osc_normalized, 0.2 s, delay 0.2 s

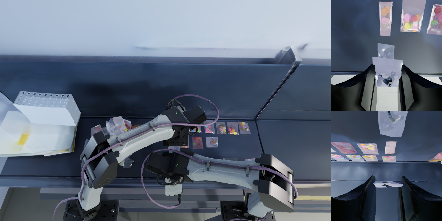R 199 -14 105, 43 -1 -90, 0 100 -1, 42. L 244 -15 124, 34 2 -94, 1 -100 -2, 44. Camera -83 35 898, 53 -1 -85, 1 -100 2

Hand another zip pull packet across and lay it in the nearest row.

[0.001, 0.003, 0.000, 0.001, -0.001, 0.004, 0.12, -0.006, -0.007, 0.000, -0.004, 0.012, -0.001, -0.47]
